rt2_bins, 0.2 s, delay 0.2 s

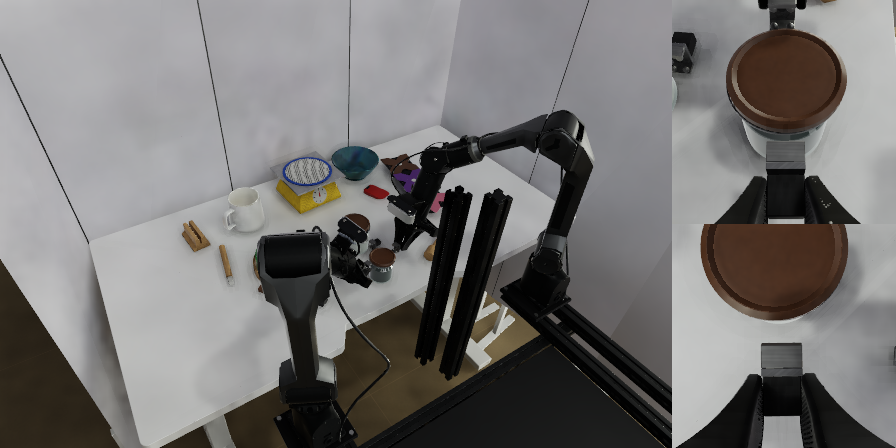R 230 -75 64, -7 41 -91, 99 15 0, 15. L 208 56 64, 10 -70 -71, -99 -15 1, 15. Camera -393 497 848, 64 -40 -66, -53 -85 0

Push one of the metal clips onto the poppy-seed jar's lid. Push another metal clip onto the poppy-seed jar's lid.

0 127 132 127 128 128 128 255 128 123 128 128 128 128 255
